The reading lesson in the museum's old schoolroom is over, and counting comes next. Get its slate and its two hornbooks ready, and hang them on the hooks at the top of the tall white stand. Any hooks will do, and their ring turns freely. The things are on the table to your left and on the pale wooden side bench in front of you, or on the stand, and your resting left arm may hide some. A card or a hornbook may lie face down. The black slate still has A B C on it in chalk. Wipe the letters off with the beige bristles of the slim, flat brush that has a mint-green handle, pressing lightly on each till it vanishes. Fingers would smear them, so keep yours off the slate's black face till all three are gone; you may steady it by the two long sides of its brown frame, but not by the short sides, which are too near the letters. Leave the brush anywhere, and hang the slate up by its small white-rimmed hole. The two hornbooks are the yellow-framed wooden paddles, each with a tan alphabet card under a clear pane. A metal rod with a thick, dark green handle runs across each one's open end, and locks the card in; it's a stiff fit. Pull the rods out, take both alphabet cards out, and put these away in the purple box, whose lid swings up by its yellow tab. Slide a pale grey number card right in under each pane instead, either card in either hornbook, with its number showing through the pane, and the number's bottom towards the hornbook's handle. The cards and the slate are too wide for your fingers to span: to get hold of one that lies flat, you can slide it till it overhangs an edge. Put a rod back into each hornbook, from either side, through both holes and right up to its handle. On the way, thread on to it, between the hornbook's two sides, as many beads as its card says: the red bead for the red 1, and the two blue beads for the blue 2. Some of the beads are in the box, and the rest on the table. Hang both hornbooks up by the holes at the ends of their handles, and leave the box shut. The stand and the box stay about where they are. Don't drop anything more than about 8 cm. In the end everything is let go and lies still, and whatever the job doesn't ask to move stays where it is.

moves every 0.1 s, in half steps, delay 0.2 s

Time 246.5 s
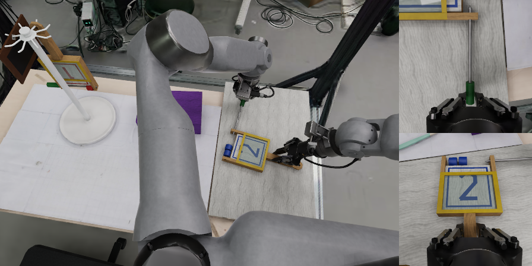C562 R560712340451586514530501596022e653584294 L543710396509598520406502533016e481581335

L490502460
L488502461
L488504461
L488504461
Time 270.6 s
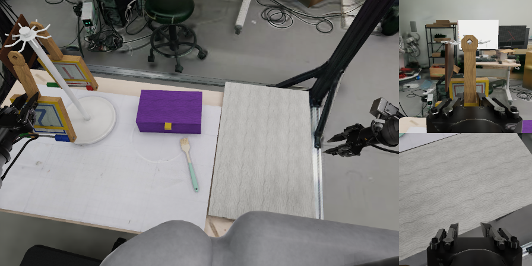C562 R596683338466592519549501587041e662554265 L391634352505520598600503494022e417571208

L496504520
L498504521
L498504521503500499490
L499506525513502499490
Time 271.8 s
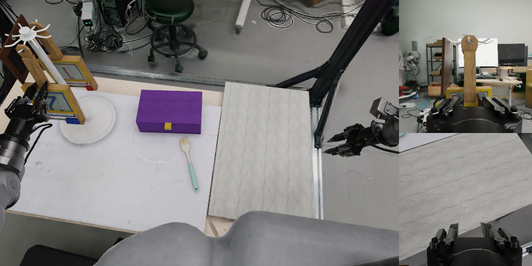C562 R596683338466592519549501587041e662554265 L392637364506502600600502494022e409583218

L497506512509500499490
L498504506e500532496
Le503528486
L494498498
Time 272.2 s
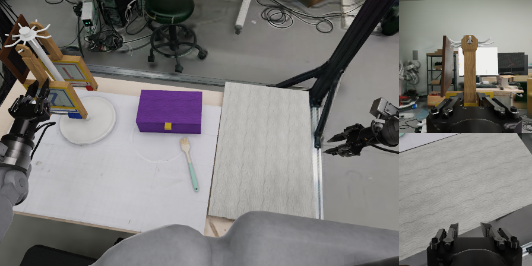C562 R596683338466592519549501587041e662554265 L392638367506495600600502494022e407588221

L496500499
L497502497
hold
hold
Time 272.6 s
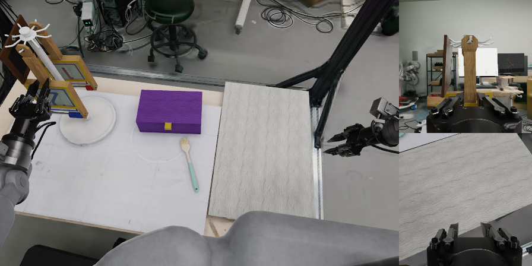C562 R596683338466592519549501587041e662554265 L392638367506494600600501494022e408591220

hold
hold
hold
hold
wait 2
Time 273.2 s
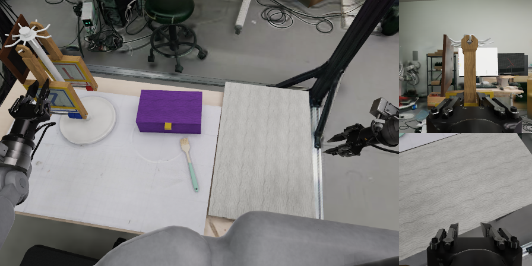C562 R596683338466592519549501587041e662554265 L391638366506494600600502494022e408591219

hold
hold
L500500500500500500514
L500500500500500500511
L500500500500500500509
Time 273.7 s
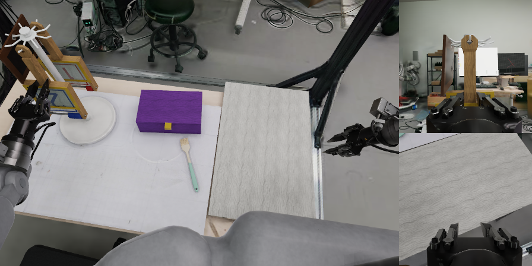C562 R596683338466592519549501587041e662554265 L391638366506494600600502494023e408591219

hold
hold
hold
hold
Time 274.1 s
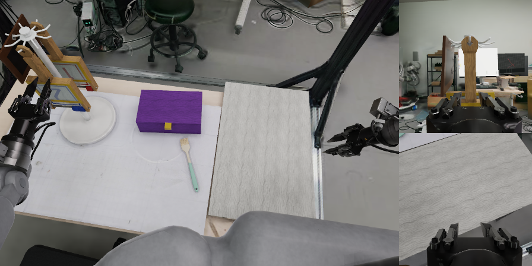C562 R596683338466592519549501587041e662554265 L391638366506494600600502494032e408591219

L498496478
L496490457
L496486447
L500484446e532524431
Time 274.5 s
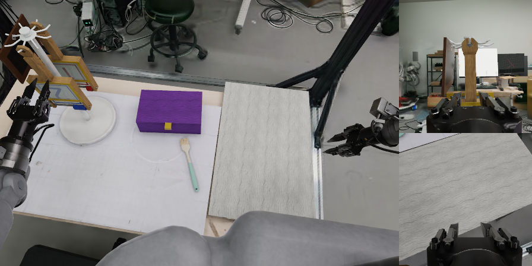C562 R596683338466592519549501587041e662554265 L391637363506494600600502494032e409591216

L500480442500500500509e539530425
L496470447503498499509
L500476461503500499506
L500466452e535506450
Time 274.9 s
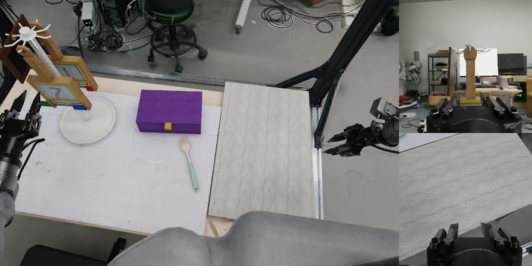C562 R596683338466592519549501587041e662554265 L389634352505495600600502495037e415593203

L496456434e549502436
L494464457
L502488490
L507498503
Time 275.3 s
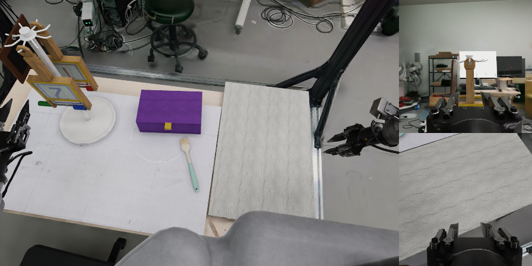C562 R596683338466592519549501587041e662554265 L388627341505494600600502495040e422593194

L506500502
L506500502
L504500501
L504500501
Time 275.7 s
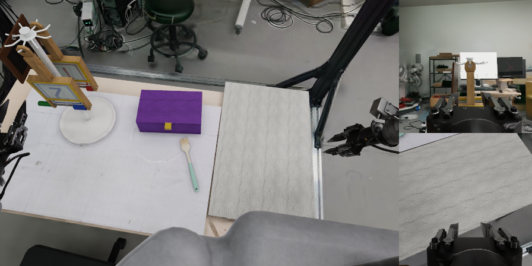C562 R596683338466592519549501587041e662554265 L388626340505494600600502495040e423593192

hold
hold
hold
hold
